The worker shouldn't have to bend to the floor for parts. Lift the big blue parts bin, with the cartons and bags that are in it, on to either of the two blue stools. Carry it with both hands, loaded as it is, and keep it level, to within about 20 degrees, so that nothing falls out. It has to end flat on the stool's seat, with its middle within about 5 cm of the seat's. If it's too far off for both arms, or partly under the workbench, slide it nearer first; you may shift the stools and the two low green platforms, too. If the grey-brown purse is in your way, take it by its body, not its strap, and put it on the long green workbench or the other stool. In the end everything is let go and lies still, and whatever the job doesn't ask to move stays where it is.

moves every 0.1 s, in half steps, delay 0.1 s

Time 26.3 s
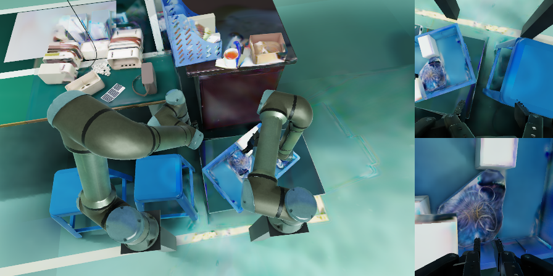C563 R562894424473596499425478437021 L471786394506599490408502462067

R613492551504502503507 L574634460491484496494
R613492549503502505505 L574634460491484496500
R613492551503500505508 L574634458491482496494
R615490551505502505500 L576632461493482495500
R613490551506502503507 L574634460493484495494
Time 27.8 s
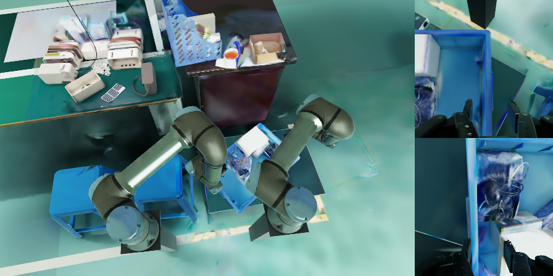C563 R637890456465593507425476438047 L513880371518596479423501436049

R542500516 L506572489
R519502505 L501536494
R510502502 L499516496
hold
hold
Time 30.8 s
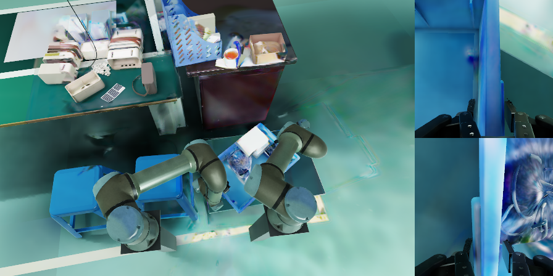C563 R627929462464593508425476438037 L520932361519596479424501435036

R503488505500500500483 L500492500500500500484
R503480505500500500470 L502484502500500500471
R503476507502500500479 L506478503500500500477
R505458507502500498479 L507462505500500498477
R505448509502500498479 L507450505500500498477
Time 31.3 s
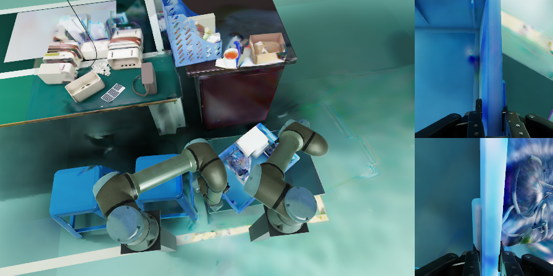C563 R626927461464593507425476438022 L519930361518596479424500435023

R506430503 L503432507500502498490
R506422501502502500490 L501422506
R506408491502506500490 L491410506500506498490
R507404483502508500490 L486404508500508498490
R508386467500512500490 L470388509500512498490
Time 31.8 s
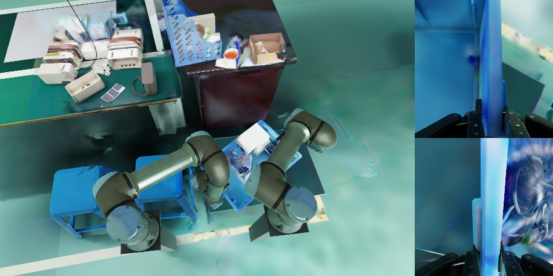C563 R626912459464593508424476439022 L517915361517596478422500437023

R508374457500514500490 L461374511500514500490
R506362444500518500490 L453362512502516500490
R506360444502518500490 L453360514502518500490
R503360440502518500490 L451358514502518498490
R504358442502518500490 L452356516500518498490
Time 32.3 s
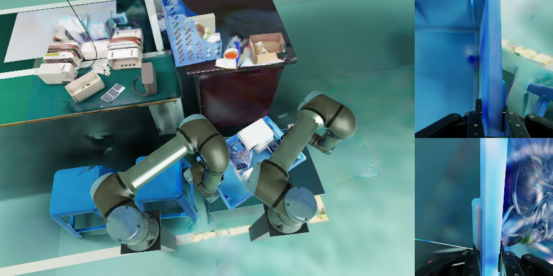C563 R627884447465593512417475449022 L506886362514596476415499447023

R503358440502518500490 L454358516500518498490
R501360437502518500490 L454358516500518500490
R499360437502518500490 L454360516500518500490
R497362438502518500490 L454360516500518500490
R494366440502518500490 L458366517502516498490
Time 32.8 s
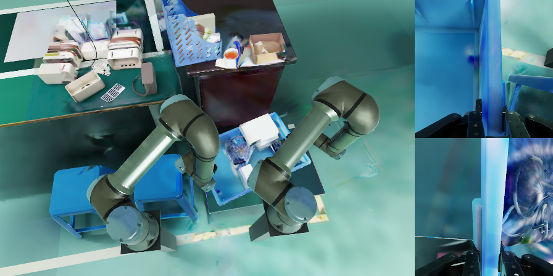C563 R626853431467593517411475461022 L495854365510596474408499460023

R494374442502516500490 L461372515502516498490
R497392451500514500490 L469392515502514498490
R497408459500512500490 L473408514500512500490
R499432471500510500490 L482434511500508500490
R498448477502508500490 L486448508500506500490
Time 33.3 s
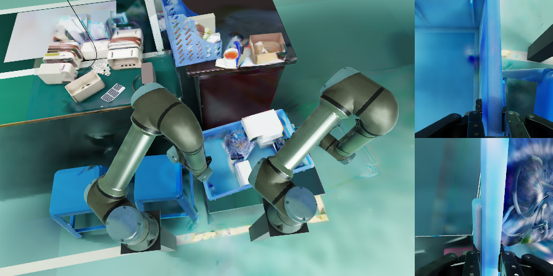C563 R624829419468593521408475472022 L486830368507596473404499471023

R502472490 L495472505
R501484496 L498486502
R504494503 L502496502
R502496502
R504496503 L502498502
R504496503 L502498502
R504496503 L502498502
R502496502
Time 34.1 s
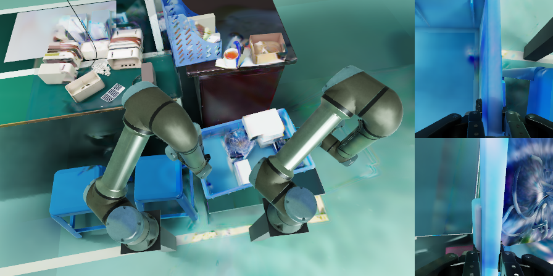C563 R624824417469592522407474474022 L485825368507596473404499472023

hold
hold
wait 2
R480500496 L480500496
R461500491 L461500493
R429500485 L427500487
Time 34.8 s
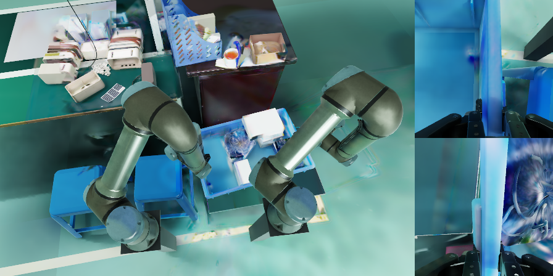C563 R622823417469592522407475474022 L483825368507596473404499472023

R412500480 L411500484
R385500475 L382500481
R369500471 L366500478500502500490
R353500468500502500490 L350500475
R352502465 L348500473
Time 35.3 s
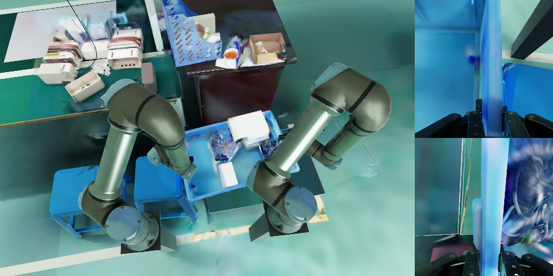C563 R596823411469592523407475474022 L456824364507596473404500473023

R350502465 L347500471
R350502463 L346500473500502502490
R350502463498502500490 L346500473
R350502463 L346500473
R350502463 L346500473500502500490
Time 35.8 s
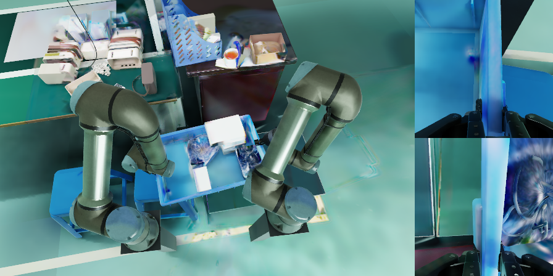C563 R565823404470592523406475475022 L425824359506596473403499474023

R348502463 L344500472
R350502463500502500490 L346500473
R352502463 L346498473
R352504463 L348498475500502502490
R352504463 L346498475
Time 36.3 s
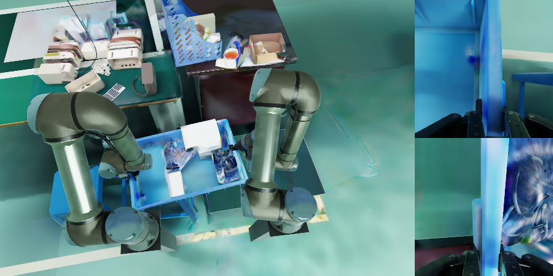C563 R530822396470592524406475477022 L390824352507596473403500475023

R352504463498502500490 L346500475502504500490
R350504463 L346502475
R364514468 L360514477
R375524472 L372526477
R414546479500502500490 L411546484
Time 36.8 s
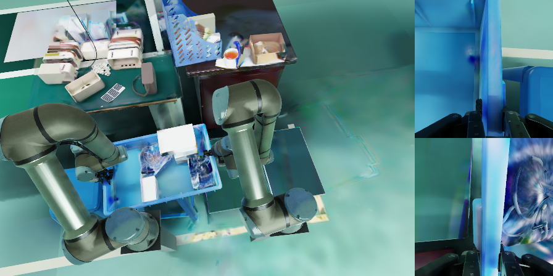C563 R497824389470593523406475478022 L356825347506596474403500477023

R440560483 L437558489
R477560492 L474558495
R489550496 L486548498
R502536498 L500536498
R502530500 L500528500
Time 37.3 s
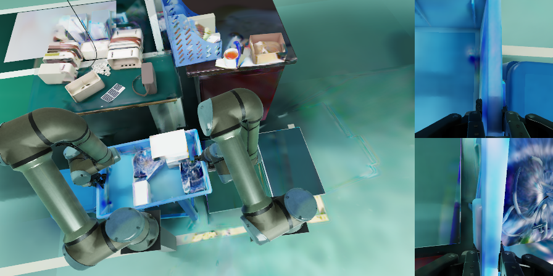C563 R487835386470592523406475478022 L346836345506596474403500477023

R502522498 L500522500
R502520500 L500518502
R502516498500500500516 L500514500500502502514
R502512500500500500516 L500510500500502502514
R500508498500500500528 L500506500498500502526
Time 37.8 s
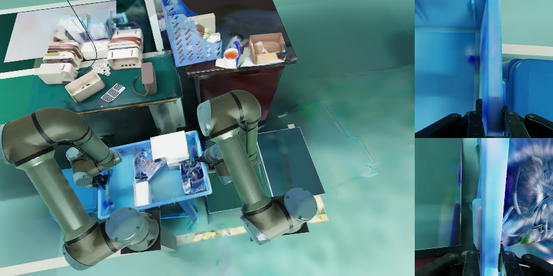C563 R487839387470592524406475478025 L346840345506596474403499477026

R501508496498500498522 L500504498498500500520
R503508494498500498512 L500502498500500500512
R503506494
R503504496 L502504498
R503504496 L502502498
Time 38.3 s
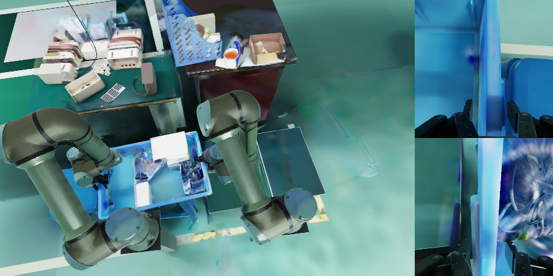C563 R487839387470592524406475478050 L346841345505596474403499477049

R503504496
R503504496
R502504498
hold
hold
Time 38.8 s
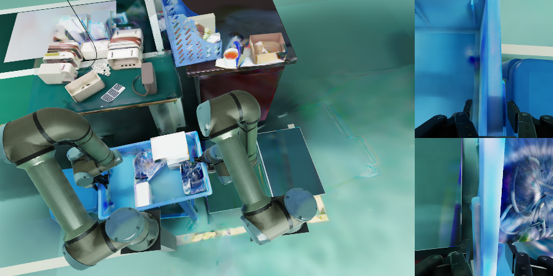C563 R487840386470593523406475478050 L346841345505596473403499477049

R507480495 L499480506
R512460490 L496458511
R521424485 L495422519
R523404484 L494402523
R521390485 L496390520
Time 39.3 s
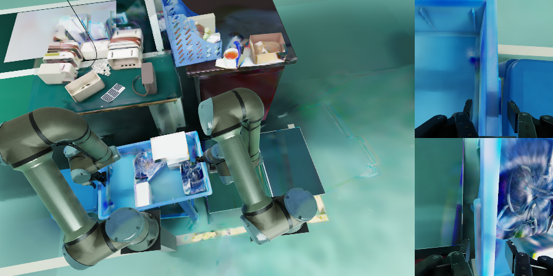C563 R490831384471593523405476478050 L345832347505596473403499477049

R512392490 L498394514
R505414497 L499418506
R502436498 L499438504
R502468500 L500470500
R500484502 L500486502
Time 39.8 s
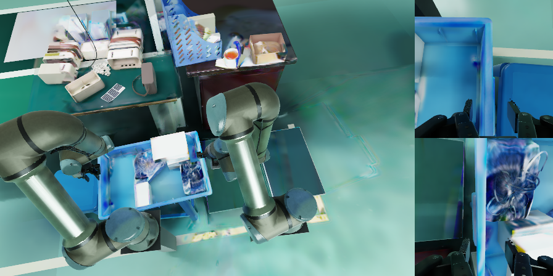C563 R492811382471593523405476478050 L345812349505596474403499477049

R500498502
hold
hold
hold
hold
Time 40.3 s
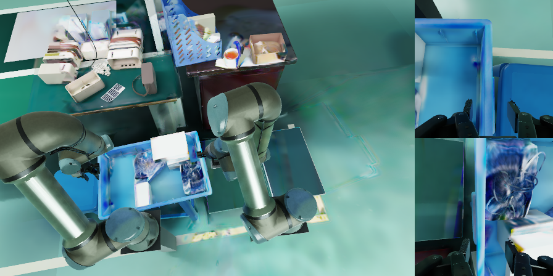C563 R493811382471593523405475478050 L345811349505596474403499477049

hold
hold
hold
hold
hold
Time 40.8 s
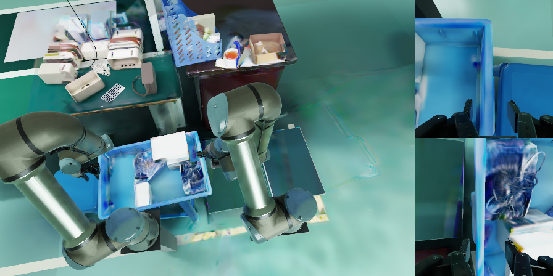C563 R492811382470593523406475478050 L345812349505596474403499477049

hold
hold
hold
hold
hold
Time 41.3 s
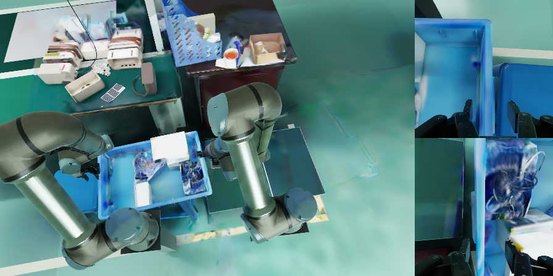C563 R492811382470593523406475478050 L345812349505596474403499477049

done
